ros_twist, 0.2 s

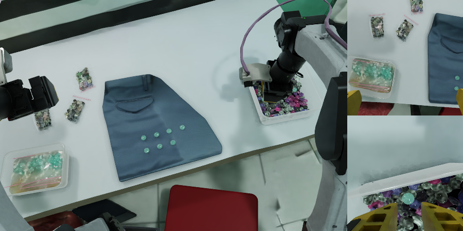R 408 -163 64, -2 20 -98, 100 -1 -2, 23. L 239 372 304, 43 19 -88, 38 -92 -1, 94. Camera 3 -3 725, 45 14 -88, 6 -99 -12

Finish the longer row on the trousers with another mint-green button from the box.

right_twist: {linear: {x: 0.002, y: -0.004, z: -0.022}, angular: {x: 0.01, y: 0.00, z: -0.01}}
right_gripper: {position: 0.029}
left_twist: {linear: {x: 0.000, y: 0.000, z: 0.000}, angular: {x: 0.00, y: 0.00, z: 0.00}}
left_gripper: {position: 0.094}
